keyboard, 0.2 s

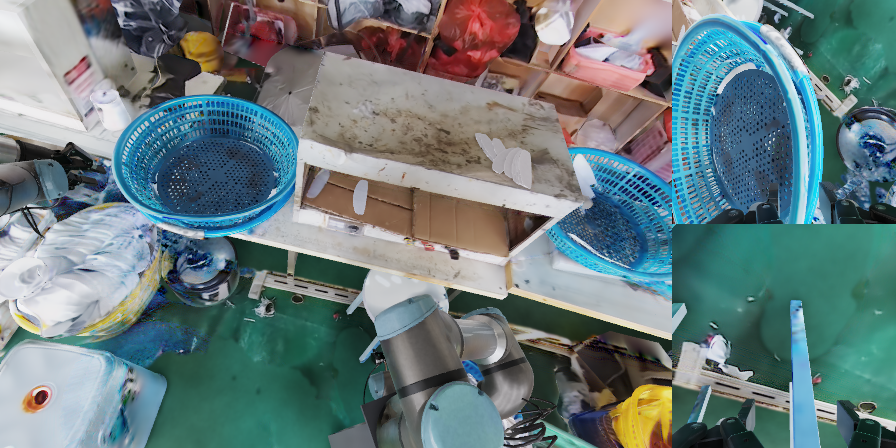R 384 1428 342, -16 85 50, -97 -5 -23, 70. L -518 745 585, 52 75 40, -60 66 -46, 36. Camera 1703, 11 83 55, 99 -13 0

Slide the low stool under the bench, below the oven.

R> a2 f1 x1
